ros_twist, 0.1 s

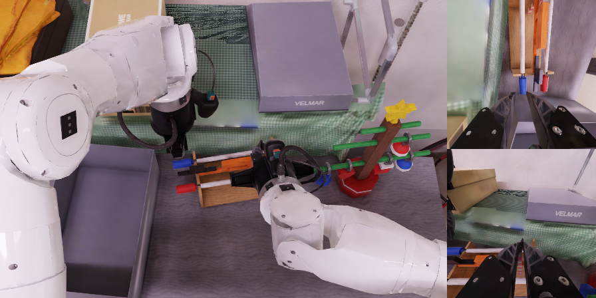R 441 -65 23, 82 15 -55, 18 -98 0, 6. L 441 98 16, -19 -3 -98, -97 -18 19, 25. Camera 24 3 876, 44 0 -90, 1 -100 0

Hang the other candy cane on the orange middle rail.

right_twist: {linear: {x: -0.005, y: -0.002, z: -0.054}, angular: {x: 0.00, y: 0.00, z: 0.00}}
right_gripper: {position: 0.000}
left_twist: {linear: {x: 0.000, y: 0.000, z: 0.000}, angular: {x: 0.00, y: 0.00, z: 0.00}}
left_gripper: {position: 0.025}
